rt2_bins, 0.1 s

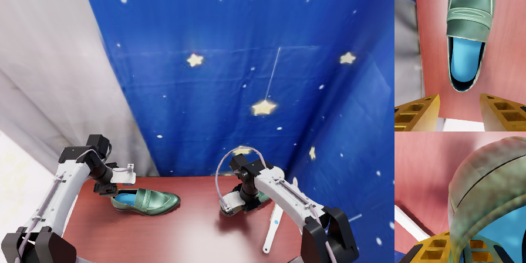R 236 -186 113, -11 4 -99, 93 36 -8, 5. L 297 296 189, 10 -9 -99, -99 -8 -9, 40. Camera -42 -27 900, 64 1 -77, -1 -100 -3

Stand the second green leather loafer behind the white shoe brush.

0 122 138 127 128 128 123 255 128 128 128 128 128 128 146
